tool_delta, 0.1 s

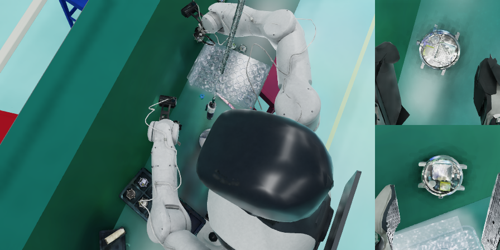R 57 1309 743, -25 92 29, 76 0 65, 58. L -72 1311 313, 5 93 37, 99 0 -12, 47. Camera 1372, 0 97 23, 100 0 0

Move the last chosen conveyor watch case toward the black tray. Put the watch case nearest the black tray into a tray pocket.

R498499503500500500501 L500499504500500500515
